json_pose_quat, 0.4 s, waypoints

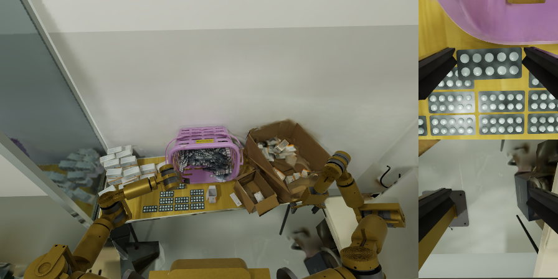R 358 -466 134, -2 0 -100, -1 -100 0, 91. L 578 187 42, 31 0 -95, 3 -100 1, 83. Camera -84 -6 1234, 65 0 -76, -1 -100 -1
{"right": {"position": [0.358, -0.466, 0.134], "rotation": [0.001, -1.000, 0.006, 0.009], "gripper": 0.091}, "left": {"position": [0.578, 0.187, 0.042], "rotation": [0.001, 0.987, 0.015, 0.159], "gripper": 0.083}}

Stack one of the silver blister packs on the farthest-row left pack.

{"left": {"position": [0.551, 0.256, 0.016], "rotation": [-0.002, 0.989, 0.001, 0.150], "gripper": 0.078}}
